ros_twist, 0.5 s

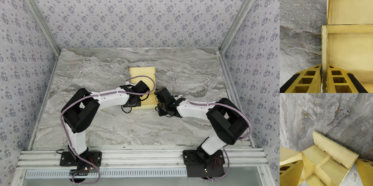R 303 -106 38, 60 15 -78, -76 -18 -62, 87. L 305 58 33, 42 4 -91, 4 -100 -2, 6. Camera -186 15 942, 52 -1 -86, -1 -100 0

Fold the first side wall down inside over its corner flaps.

right_twist: {linear: {x: 0.011, y: 0.000, z: 0.000}, angular: {x: 0.00, y: 0.00, z: 0.00}}
right_gripper: {position: 0.088}
left_twist: {linear: {x: 0.000, y: 0.000, z: 0.000}, angular: {x: 0.00, y: 0.00, z: 0.00}}
left_gripper: {position: 0.000}
